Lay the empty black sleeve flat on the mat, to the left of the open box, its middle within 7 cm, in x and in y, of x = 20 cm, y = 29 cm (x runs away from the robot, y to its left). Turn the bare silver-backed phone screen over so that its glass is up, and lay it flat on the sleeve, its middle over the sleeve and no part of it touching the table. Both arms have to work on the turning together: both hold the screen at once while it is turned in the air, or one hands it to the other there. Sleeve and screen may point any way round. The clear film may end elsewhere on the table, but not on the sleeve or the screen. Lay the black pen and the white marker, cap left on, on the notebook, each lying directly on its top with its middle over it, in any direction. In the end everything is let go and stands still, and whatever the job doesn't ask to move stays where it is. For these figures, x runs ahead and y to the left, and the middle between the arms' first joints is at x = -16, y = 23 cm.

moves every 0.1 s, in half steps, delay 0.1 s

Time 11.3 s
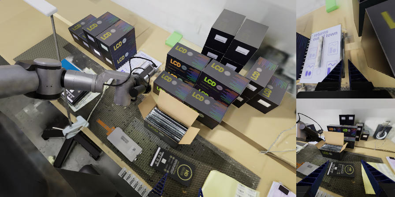C562 R528638255538527589592498461104e465575152 L498685377532571562571525434019e416612330

L507506491
L509504487
L507500487
L501496492
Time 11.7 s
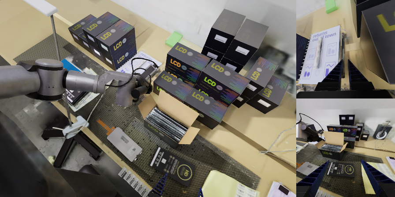C562 R528638255538527589592498461104e465575152 L499685376532571563571526434019e417612330

L498490498
L492492507e491490519
L487500511e489490519
L492506507
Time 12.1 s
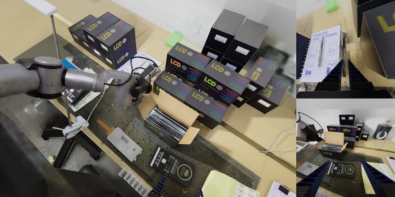C562 R528638255538527589592498461104e465575152 L497685377531572562571526435019e417611331

L502512498
L502514496
L504514496
L502508498498500500480
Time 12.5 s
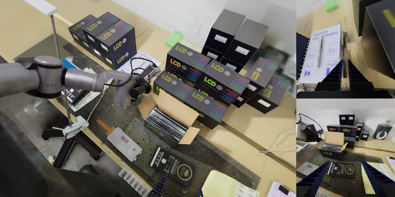C562 R528638255538527589592498461104e465575152 L498687377532571562571526434019e417611331

L500504498498500500480
L500502500500500500490
L500502500500500500490
L500502500500500500490
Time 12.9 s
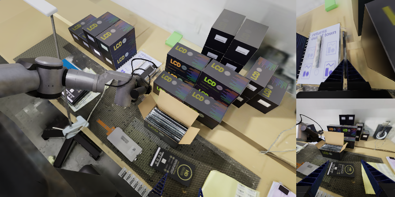C562 R528638255538527589592498461104e465575152 L498687377532572562571526434010e417611331

L500492498
L502482498
L504474498
L504472500
L504472500
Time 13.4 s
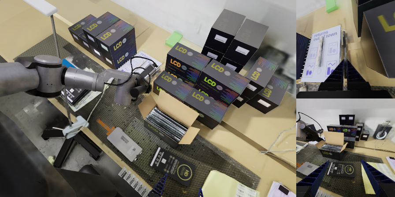C562 R528638255538527589592498461104e465575152 L498683376531572562571526434010e417610332

L504472500e499482518
L504482498e501484514
L502490502
L500498500
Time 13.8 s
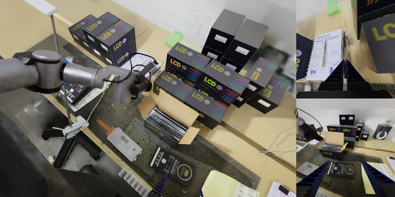C562 R528638255538527589592498461104e465575152 L499680376532572562571525434010e416608335

hold
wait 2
L480500522e479502512
L440500561e438508531
L425500574e424508534
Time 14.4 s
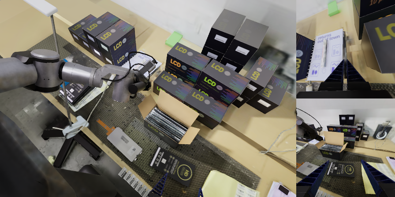C562 R528638255538527589592498461104e465575152 L494679381532572562570526434010e413608336

L459500541e457504517
L496500504
L504500496
L502500496
